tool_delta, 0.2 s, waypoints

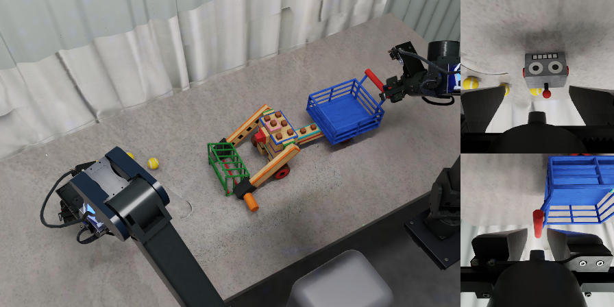R 406 846 828, -30 71 64, -91 -1 -41, 30. L -320 959 563, -22 73 64, -95 -2 -31, 83. Camera 1037, 0 81 59, 100 1 0

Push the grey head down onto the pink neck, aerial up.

R503500498500501499499 L501505502499497497501
